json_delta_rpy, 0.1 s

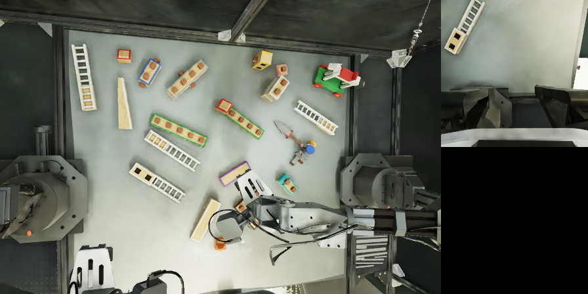R 6 -31 86, 1 0 -100, -85 -53 -1, 54. L -104 304 193, -5 -1 -100, -100 0 5, 54. Camera 144 198 711, -3 -24 -97, 1 -97 24

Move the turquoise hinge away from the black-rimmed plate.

{"right": {"position": {"x": 0.0, "y": -0.6, "z": -0.4}}}
